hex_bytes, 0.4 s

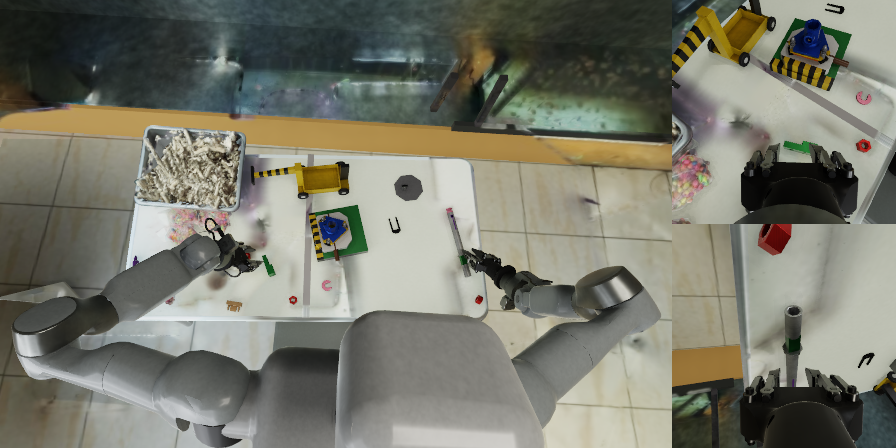R 465 1341 352, -30 70 65, -95 -27 -15, 39. L -226 1258 310, 35 90 24, 57 0 -82, 46. Camera 1388, 1 95 31, 100 -1 0

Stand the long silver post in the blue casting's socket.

8008028567FC8017F99157FF8027FE8008008007CD
